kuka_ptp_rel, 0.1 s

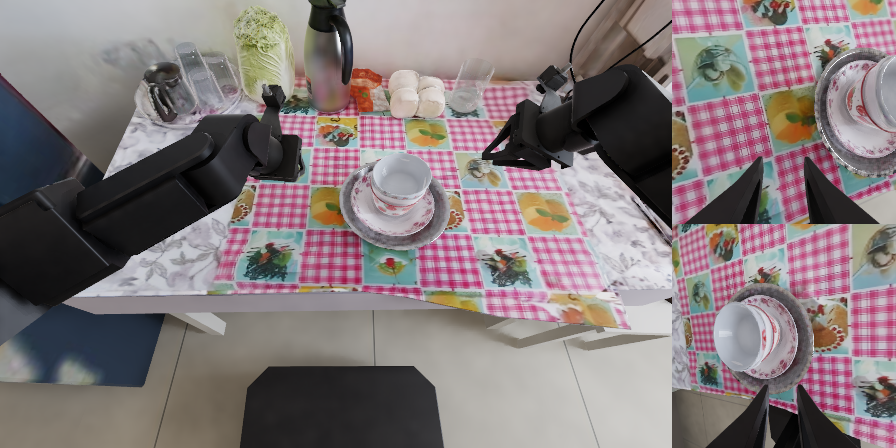R joints -34 46 37 -108 -77 -49 69, 558 -238 222, 33 36 -87, -10 -90 -42, 21. L joints 41 -31 -60 104 61 44 -59, 576 99 172, 43 -32 -84, -26 -94 23, 31. Torso joints 40. Base. Camera 218 25 591, 50 -1 -87, 0 -100 1

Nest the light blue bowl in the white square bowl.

END
